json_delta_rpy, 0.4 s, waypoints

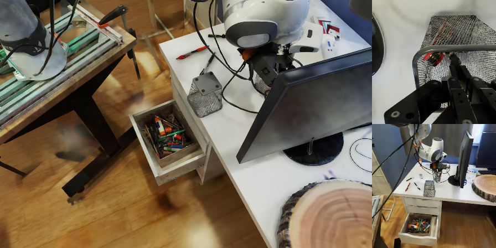R 572 483 80, 11 33 -94, -94 34 1, 11. Camera 680 -92 681, -30 35 -89, 75 67 1

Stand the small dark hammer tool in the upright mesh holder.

{"arm": {"position": {"x": 1.1, "y": 0.6, "z": -1.6}, "rotation": {"roll": -0.5, "pitch": -0.1, "yaw": -0.2}, "grip": 0.00}}
